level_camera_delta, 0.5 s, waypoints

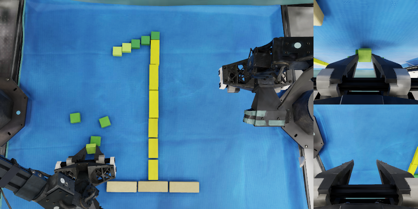R 229 636 198, 1 100 0, -100 1 1, 47. L -171 776 48, -6 78 62, -100 -1 -9, 26. Camera 801, 2 97 23, 100 -2 0

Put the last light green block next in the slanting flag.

R500500500500500500501 L502459547487476487488
